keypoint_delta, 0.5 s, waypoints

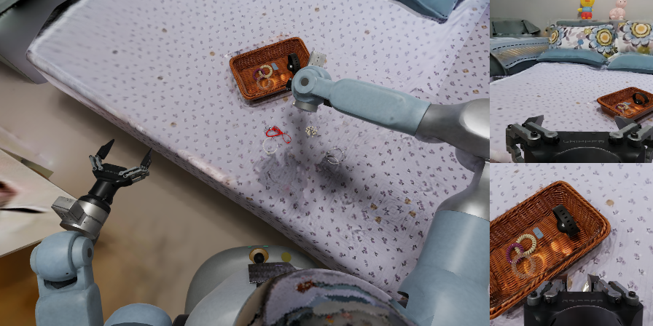R 177 827 556, 5 84 54, 96 11 -26, 30. L -286 662 283, 25 26 93, 97 -3 -25, 104. Camera 926, 0 94 33, 100 0 0

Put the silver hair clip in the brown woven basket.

R514555484524495508508498494
